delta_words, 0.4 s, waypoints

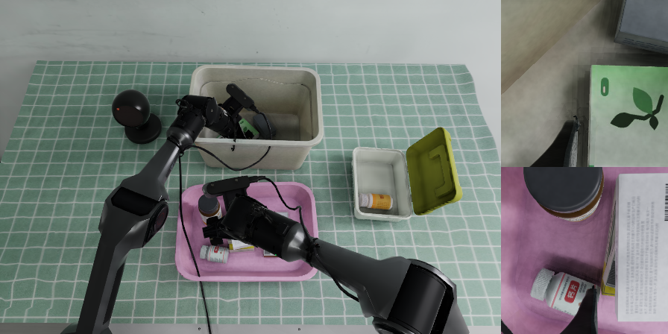R -27 744 245, -7 97 25, 97 1 23, 73. L -33 821 540, 35 88 32, 66 1 -75, 82. Camera 862, 0 89 46, 100 0 0

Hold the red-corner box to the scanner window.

R right 3 down 39 away 6 cw 1 close 1 L right 13 up 57 away 9 tipaway 3 ccw 6 tipright 7 open 1
